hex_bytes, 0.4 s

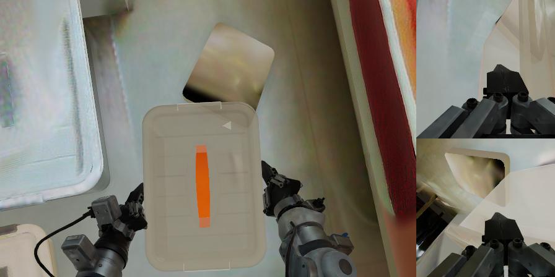R 114 1078 159, -27 62 73, -45 59 -67, 0. L -136 1086 113, 23 62 75, 87 -48 13, 0. Camera 1258, 0 98 19, 100 0 0

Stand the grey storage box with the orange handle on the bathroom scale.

86758485E8A78CB8DDFFFA0EA01A0E73C7628C9FFF
